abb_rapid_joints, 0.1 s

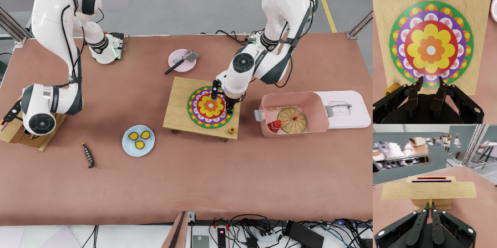R joints 49 34 -57 -104 -18 108 115, 554 -693 248, -29 -70 -65, -92 39 -1, 9. L joints -24 10 -10 -122 6 131 62, 473 224 186, 0 3 -100, -98 18 0, 50. Camera 869 35 1046, -34 -2 -94, 0 100 -2
T_ROB_R: MoveAbsJ [49.0,34.5,-56.8,-104.3,-18.1,108.0,114.5], vmax, fine, tool0;
T_ROB_R: g_MoveTo 9.4;
T_ROB_L: MoveAbsJ [-24.4,10.2,-9.6,-121.8,6.1,130.7,62.3], vmax, fine, tool0;
T_ROB_L: g_MoveTo 50.4;

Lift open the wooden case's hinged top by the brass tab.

T_ROB_R: MoveAbsJ [48.3,34.3,-55.9,-105.6,-16.8,110.3,114.4], vmax, fine, tool0;
T_ROB_R: g_MoveTo 0.0;
T_ROB_L: g_MoveTo 49.8;
